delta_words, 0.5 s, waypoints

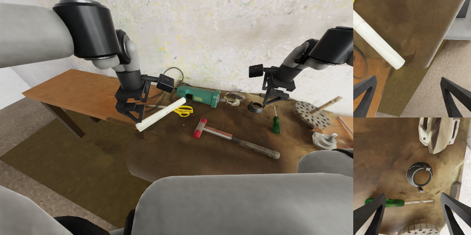R 345 301 407, -6 98 21, 31 -18 93, 78. L -121 258 292, 0 100 3, 0 3 -100, 89. Base. Camera 411, -2 72 70, 100 3 0

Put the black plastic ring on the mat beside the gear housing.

R left 2 up 8 near 6 tipaway 2 tipleft 1 open 1 L right 0 tipaway 0 B500500499
